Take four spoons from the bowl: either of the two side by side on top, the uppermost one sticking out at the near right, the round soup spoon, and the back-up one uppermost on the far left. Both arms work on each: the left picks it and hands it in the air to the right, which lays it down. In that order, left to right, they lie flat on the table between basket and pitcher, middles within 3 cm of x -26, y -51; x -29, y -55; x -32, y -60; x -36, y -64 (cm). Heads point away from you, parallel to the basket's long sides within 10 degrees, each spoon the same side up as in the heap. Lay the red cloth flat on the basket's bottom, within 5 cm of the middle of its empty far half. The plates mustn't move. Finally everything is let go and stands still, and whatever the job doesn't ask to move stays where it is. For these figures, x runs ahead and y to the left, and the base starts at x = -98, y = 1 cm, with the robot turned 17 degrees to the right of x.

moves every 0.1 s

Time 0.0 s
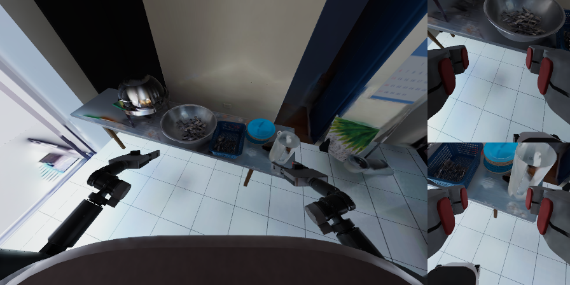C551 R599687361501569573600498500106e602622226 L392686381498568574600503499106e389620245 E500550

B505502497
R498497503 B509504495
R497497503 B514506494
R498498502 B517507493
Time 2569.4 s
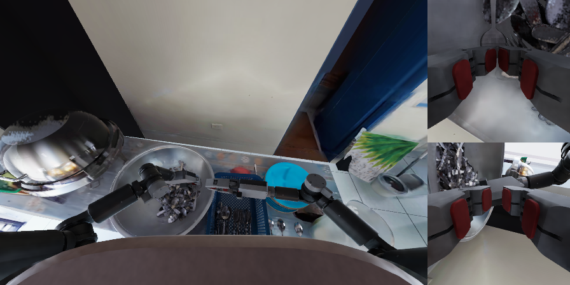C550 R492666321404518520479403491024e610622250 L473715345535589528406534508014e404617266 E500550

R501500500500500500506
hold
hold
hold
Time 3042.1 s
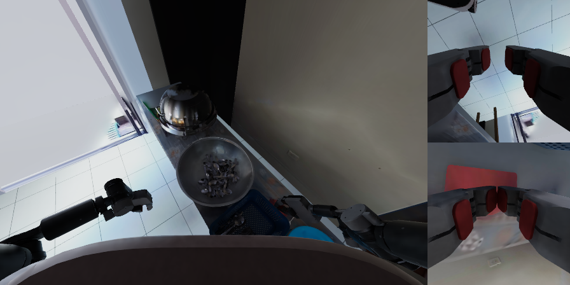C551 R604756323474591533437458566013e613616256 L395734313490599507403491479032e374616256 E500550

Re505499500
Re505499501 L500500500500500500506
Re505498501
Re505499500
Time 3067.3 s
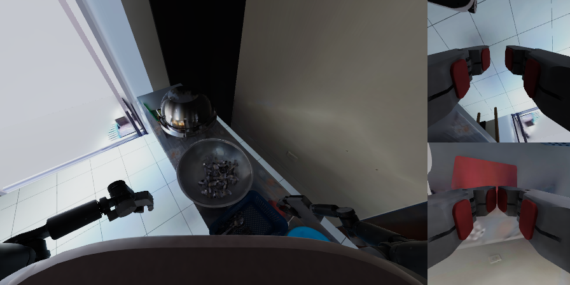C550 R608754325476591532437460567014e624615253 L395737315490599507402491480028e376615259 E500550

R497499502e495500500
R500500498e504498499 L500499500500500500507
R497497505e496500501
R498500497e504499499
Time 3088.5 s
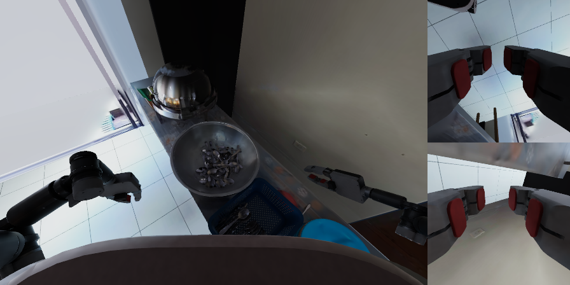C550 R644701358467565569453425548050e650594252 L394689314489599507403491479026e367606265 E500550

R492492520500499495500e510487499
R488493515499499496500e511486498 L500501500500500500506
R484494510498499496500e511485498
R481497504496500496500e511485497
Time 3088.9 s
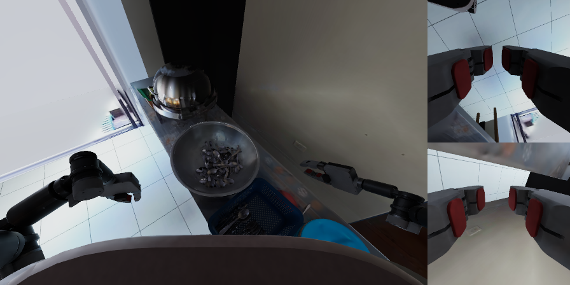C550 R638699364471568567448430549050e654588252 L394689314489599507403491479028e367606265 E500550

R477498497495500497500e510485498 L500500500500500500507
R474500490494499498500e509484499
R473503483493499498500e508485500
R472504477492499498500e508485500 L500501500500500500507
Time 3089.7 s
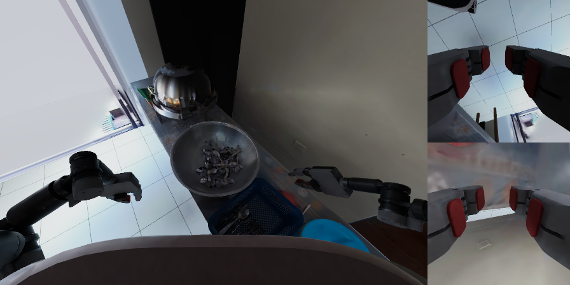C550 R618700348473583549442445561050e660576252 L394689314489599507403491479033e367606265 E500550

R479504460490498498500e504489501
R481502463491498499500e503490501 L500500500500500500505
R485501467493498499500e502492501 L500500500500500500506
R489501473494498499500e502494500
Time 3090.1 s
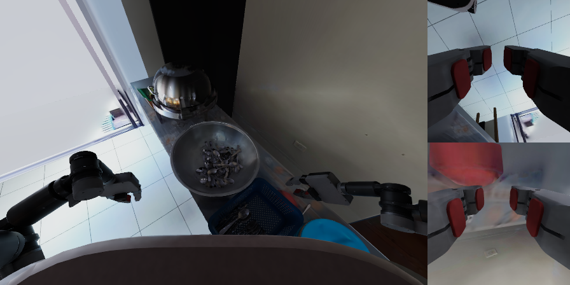C550 R610700333474589538439454565052e661572252 L394689314489599507403491479027e367606265 E500550

R492501478495498499500e501496501
R494501487e501498500 L500501500500500500508
R498501495e500499500
R500502498
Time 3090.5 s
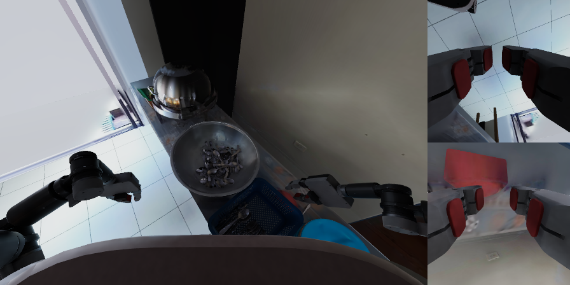C550 R608701327474591534438458566052e662570252 L394689314489599507403491479029e367606265 E500550

L500500500500500500507
hold
hold
L500501500500500500505
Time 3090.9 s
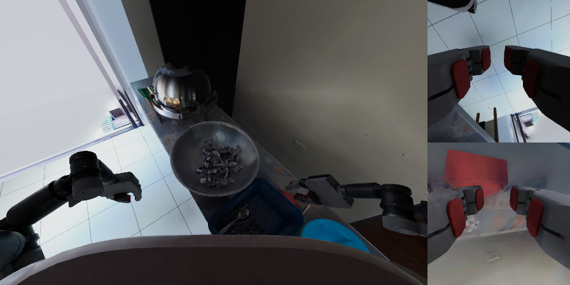C550 R607701326474591533438458566052e662570252 L394689314489599507403491479032e367606265 E500550

L500501500500500500506
hold
hold
L500501501500500500507
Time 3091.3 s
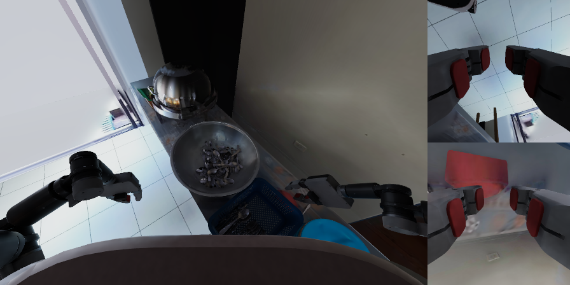C550 R607701326474591533438458566052e662570252 L394689314489599507403491479033e367606265 E500550

hold
hold
R500500499500500500505 L500500500500500500506
L500500500500500500507
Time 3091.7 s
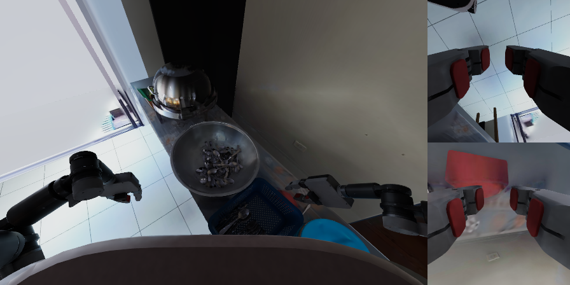C550 R608701326474591533438458566051e662570252 L394689314489599507403491479031e367606265 E500550

hold
hold
L500501500500500500508
hold
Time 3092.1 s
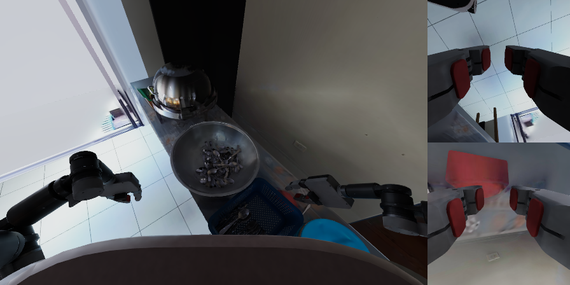C550 R608701326474591533438458566050e662570252 L394689314489599507403491479027e367606265 E500550

hold
L500501500500500500509
hold
hold
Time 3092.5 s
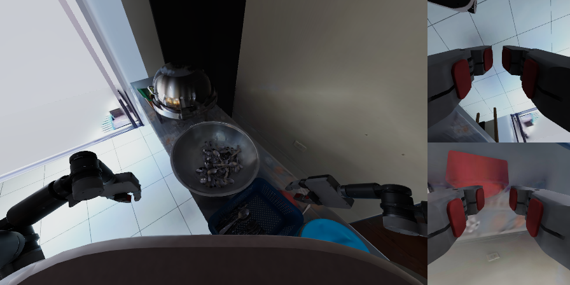C550 R608701326474591533438458566049e662570252 L394689314489599507403491479028e367606265 E500550

L500500500500500500506
hold
hold
L500501500500500500505
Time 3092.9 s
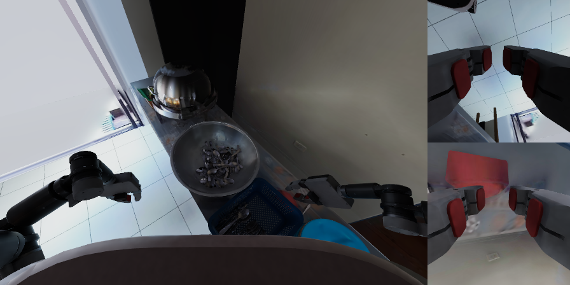C550 R608701326474591533438458566048e662570252 L394689314489599507403491479029e367606265 E500550

L500501500500500500507
R499505499500500500468
R498510499500500500463
R497510498 L500501500500500500508
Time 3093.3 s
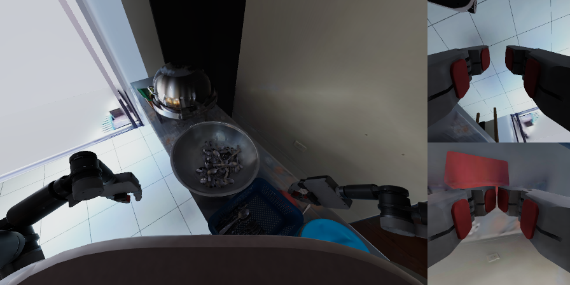C550 R607703326474591533438458566013e661573252 L394689314489599507403491479033e367606265 E500550

R497509498
R498508498
R498508499 L501500500500501500506
R498507499 L500500500500500500506
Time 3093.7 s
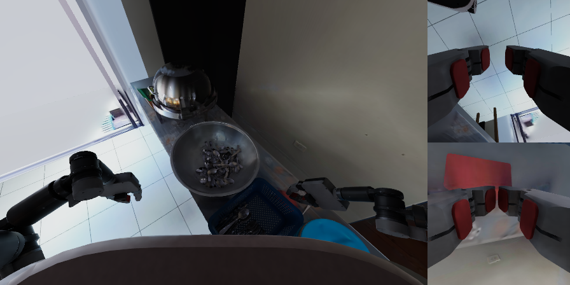C550 R606706325474591533438458566014e660576251 L394689314489599507403491479030e367606265 E500550

R498506499
R498506499
R499506499 L501501500500501500506
R499504499
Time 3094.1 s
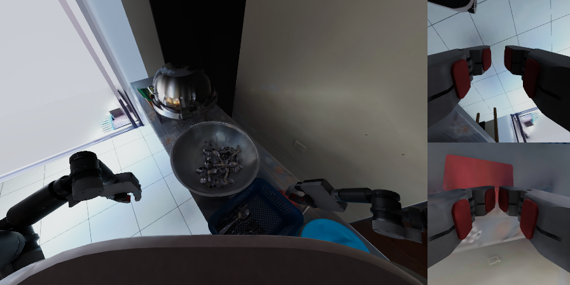C550 R605708325474591533438458566016e660578251 L394689314489599507403491479027e367606265 E500550

R499504499
R499504499 L500500500500500500508
R500504499
R500503499
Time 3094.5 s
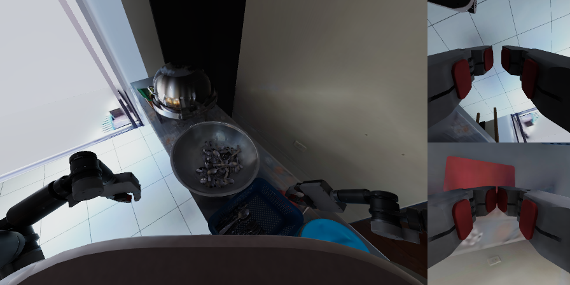C550 R605709324474591533438458566014e659580250 L394689314489599507403491479028e367606265 E500550

R499503500e498508496 L500501501500500500509
R499503500e498508496
R498503499
R499503499 L500501500500500500506
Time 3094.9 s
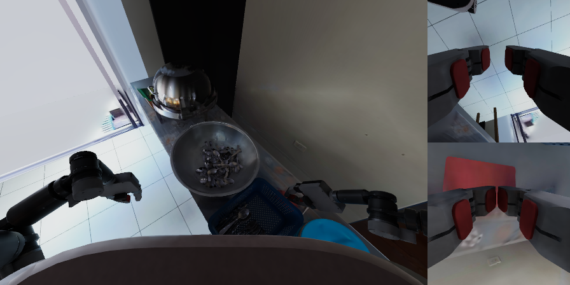C550 R604710324474591533438458566014e659581249 L394689314489599507403491479033e367606265 E500550

R499503499
R500503499
R500503500 L500500500500500500506
R500503500 L500500500500500500506
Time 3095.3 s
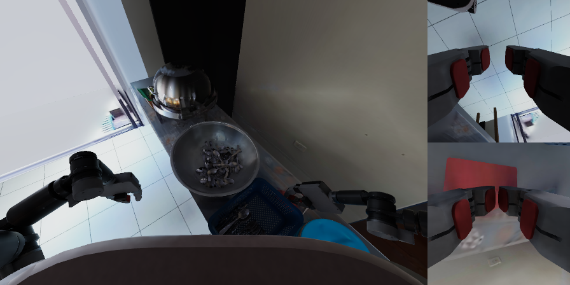C550 R605712324474591533438458566015e658582249 L394689314489599507403491479030e367606265 E500550

R499503500
R499503499
R499502499 L501501500500500500507
hold
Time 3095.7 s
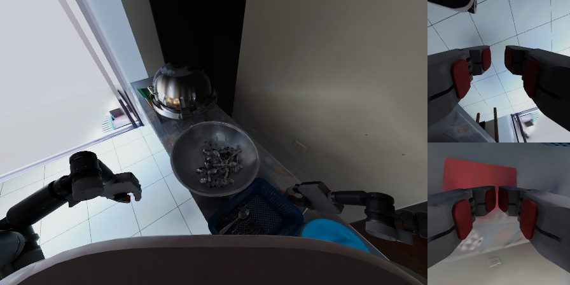C550 R604712324474591533438458566015e658583249 L394689314489599507403491479030e367606265 E500550

hold
L500500500500500500508
hold
hold
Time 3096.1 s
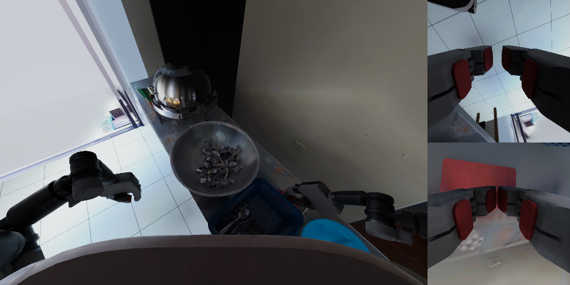C550 R604712324474591533438458566013e658583248 L394689314489599507403491479023e367606265 E500550

L500501500500500500507
hold
hold
R500502500 L500501500500500500506
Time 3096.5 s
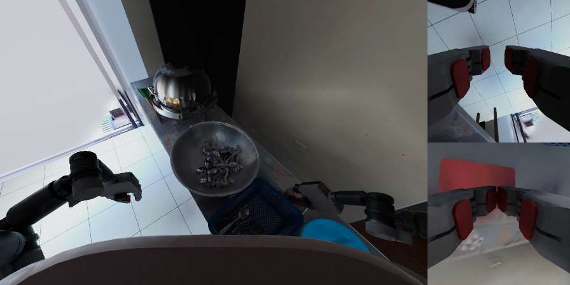C550 R604712324474591533438458566014e658583249 L394689314489599507403491479032e367606265 E500550

R500503500499500500500
R500502500
R500501501 L500500500500500500505
R500502501 L500500500500500500507
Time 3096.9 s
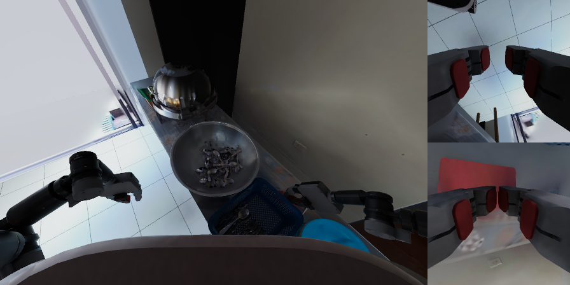C550 R604713324474591533438458567014e658583249 L394689314489599507403491479031e367606265 E500550

R500503501
R500503500
R500500500 L500501501500500500508
R500500500
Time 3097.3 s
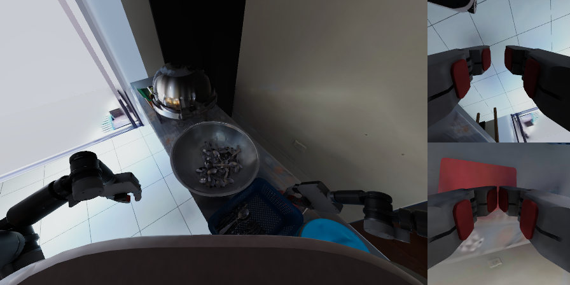C550 R604713324474591533438458566014e658584249 L394689314489599506403491479027e367606265 E500550

hold
L500500500500500500508
hold
hold
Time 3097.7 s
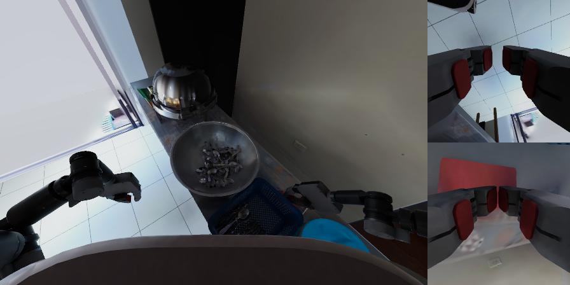C550 R604713324474591533438458566014e658584249 L394689314489599506403491479027e367606265 E500550

L500501500500500500506
hold
hold
hold
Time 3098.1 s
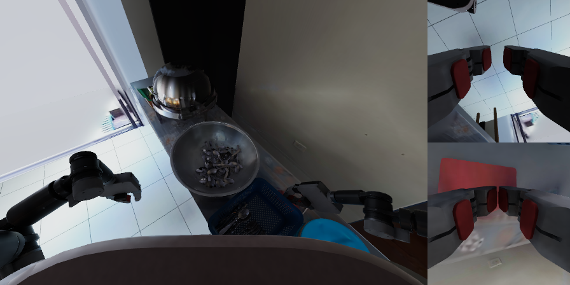C550 R604713324474591533438458566014e658584249 L394689314489599506403491479030e367606265 E500550

L500501500500500500506
hold
hold
L500500500500500500509
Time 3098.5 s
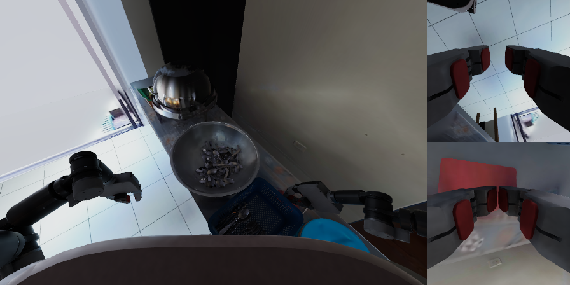C550 R604713324474591533438458566014e658584249 L394689314489599506403491479033e367606265 E500550

hold
hold
L500501500500500500506
hold
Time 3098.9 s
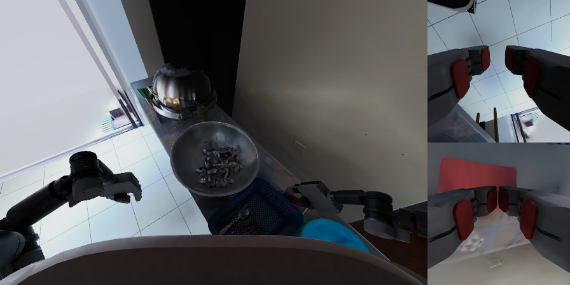C550 R604713324474591533438458566014e658584249 L394689314489599506403491479029e367606265 E500550

hold
L500500500500500500506
L500500500500500500505
hold
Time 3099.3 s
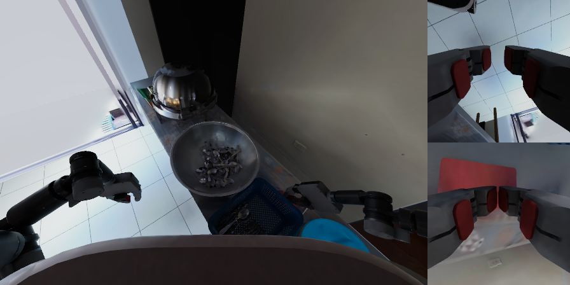C550 R604713324474591533438458566014e658584249 L394689314489599506403491479026e367606265 E500550

hold
L500501500500500500509
hold
hold
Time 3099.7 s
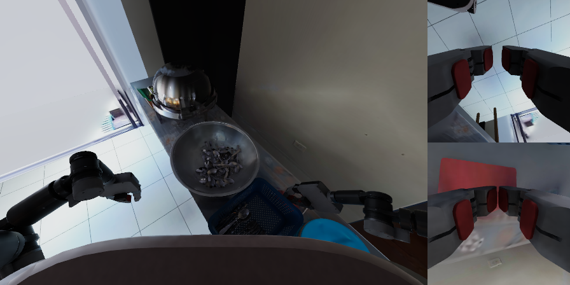C550 R604713324474591533438458566014e658584249 L394689314489599506403491479028e367606265 E500550

L500500500500500500508
hold
hold
L500501501500500500508
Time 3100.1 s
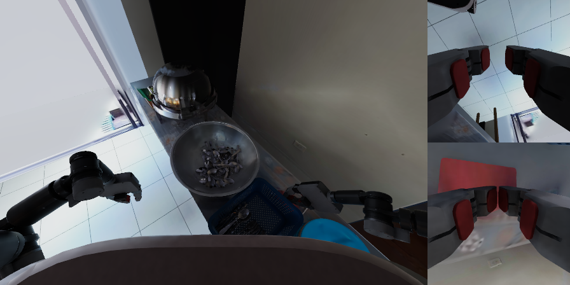C550 R604713324474591533438458566014e658584249 L394689314489599506403491479033e367606265 E500550

hold
hold
L500501500500500500505
L500501500500500500506
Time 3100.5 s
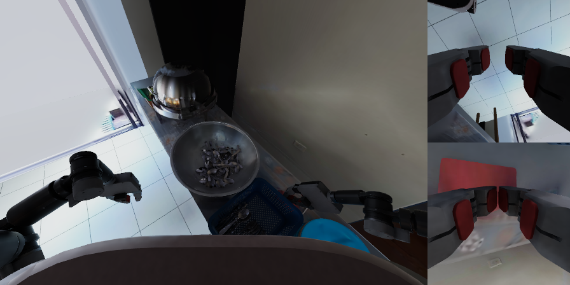C550 R604713324474591533438458566014e658584249 L394689314489599506403491479032e367606265 E500550

hold
hold
L500500500500500500508
hold
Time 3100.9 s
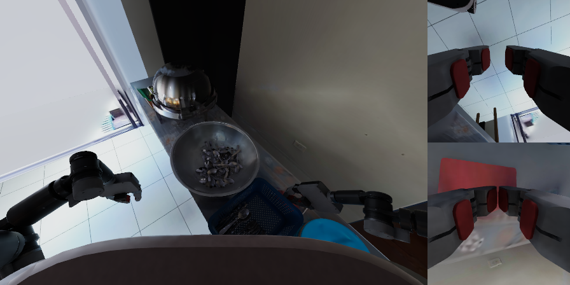C550 R604713324474591533438458566014e658584249 L394689314489599506403491479028e367606265 E500550

hold
L500501500500500500506
L500501500500500500505
hold
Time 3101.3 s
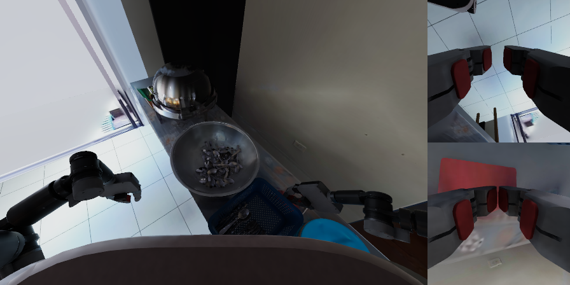C550 R604713324474591533438458566014e658584249 L394689314489599506403491479026e367606265 E500550

hold
R500502500 L500501500500500500507
R505502504
R510501507
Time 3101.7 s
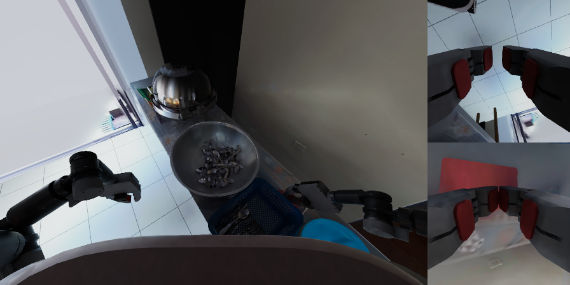C550 R605713325473591533438458566014e658583250 L394689314489599506403491479028e367606265 E500550

R511500508 L500500500500500500506
R512500508 L500500500500500500505
R512501508e500498503
R512501508e500499502 L500501500500500500505
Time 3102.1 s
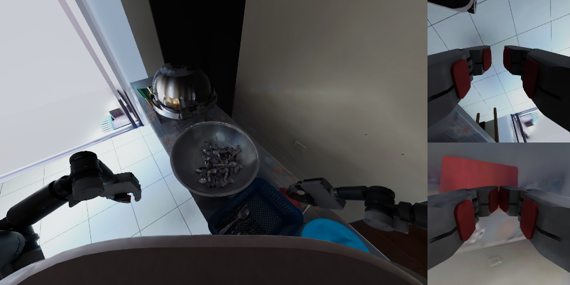C550 R610713329474591533438458566014e658581253 L394689314489599506403491479030e367606265 E500550

R511500508 L500501500500500500507
R512500509
R512501509
R512500510 L500500500500500500507
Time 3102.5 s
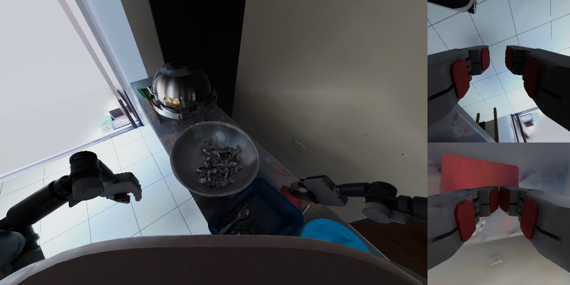C550 R614714331473591533438458566014e658579256 L394689314489599506403491479034e367606265 E500550

R512499509e499501502
R512500508e499504500
R510501507 L500501500500500500507
R511501509
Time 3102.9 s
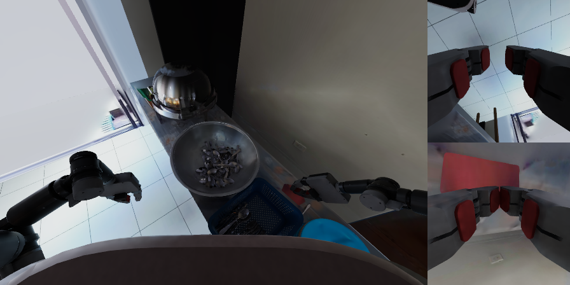C550 R619714335473591532438458566014e657579258 L394689314489599506403491479029e367606265 E500550

R511501509
R511499510e497507499 L500500499500500500506
R512500509e497509497 L500501500
R510501508
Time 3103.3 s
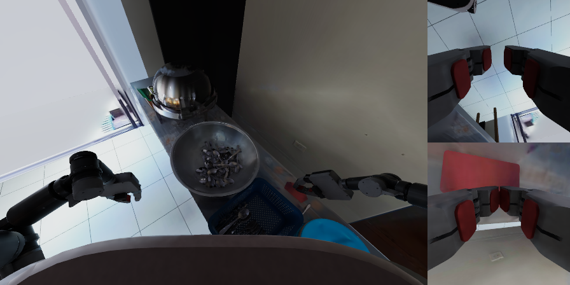C550 R624713338474591532438458566014e655581259 L394689314489599507403491479028e367606265 E500550

R508500508
R509499508 L500500500500500500508
R508500508
R508501506
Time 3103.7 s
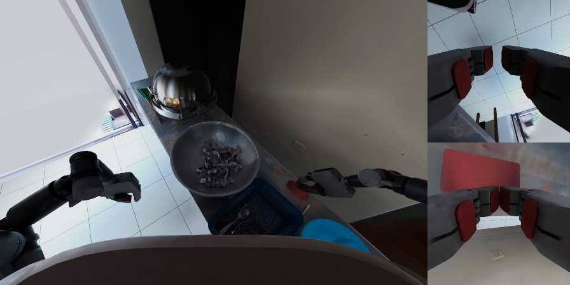C550 R628714341474591532438458566014e654582261 L394689314489599506403491479028e367606265 E500550

R506500505 L500501500500500500507
R506500505
R506500505
R505500505 L500500500500500500506
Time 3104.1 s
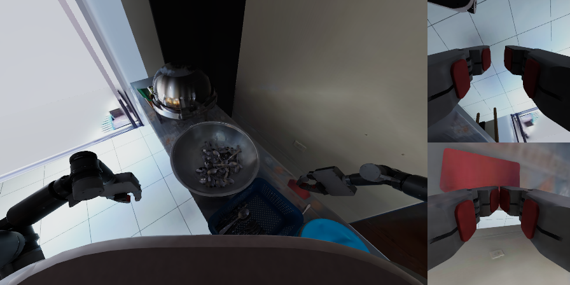C550 R631713343474591532438458567014e652583262 L394689314489599506403491479032e367606265 E500550

R504500504 L500500500500500500506
R504500504
R504501503
R503501503 L500501500500500500507
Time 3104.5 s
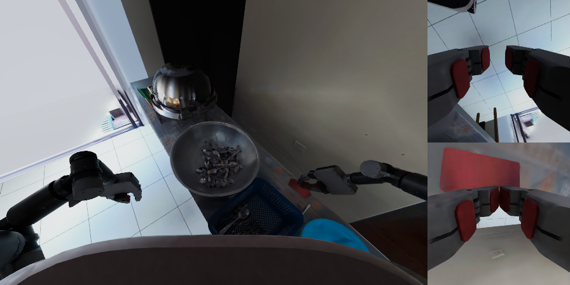C550 R632713344474591532438458567014e651584263 L394689314489599506403491479031e367606265 E500550

R503501502
R503500502
R503500502 L500500500500500500507
R503501502
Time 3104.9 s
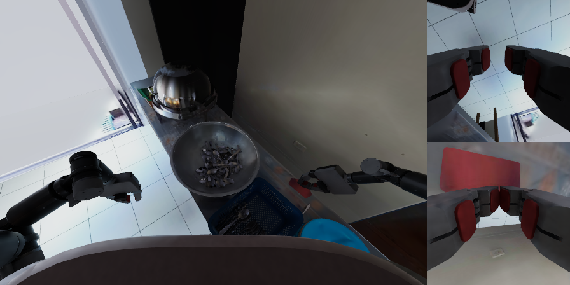C550 R633714345474591532438458567014e650585264 L394689314489599506403491479028e367606265 E500550

R502501502
R501500502 L500501500500500500506
R502500502
R502501502
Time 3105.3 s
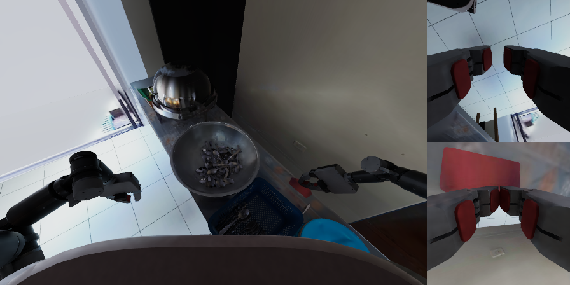C550 R634714346474591532438458567014e650585264 L394689314489599506403491479026e367606265 E500550

R502501501
R502500501 L500501500500500500507
R502500502
R502501502
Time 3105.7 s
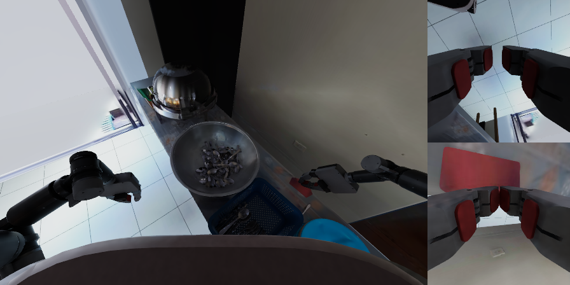C550 R635714346474591532438458567014e649585265 L394689314489599506403491479023e367606265 E500550

R502501502 L499500500500500500509
R502500502 L500500500
hold
L500501500500500500506
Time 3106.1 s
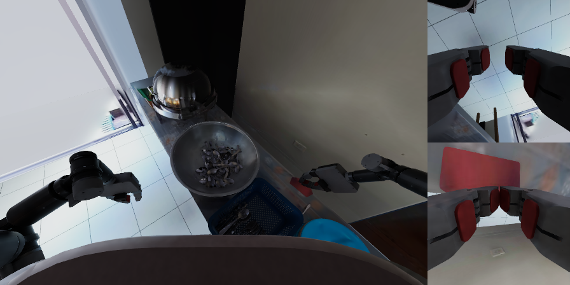C550 R636713347474591532438458567014e648586266 L394689314489599506403491479033e367606265 E500550

hold
hold
L500500500500500500505
L500500500500500500506
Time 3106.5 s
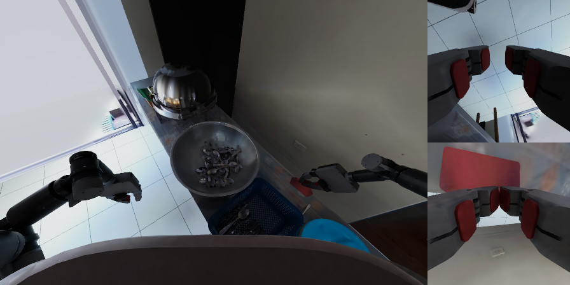C550 R636713347474591532438458567014e648586266 L394689314489599506403491479032e367606265 E500550

hold
hold
L500501500500500500507
hold
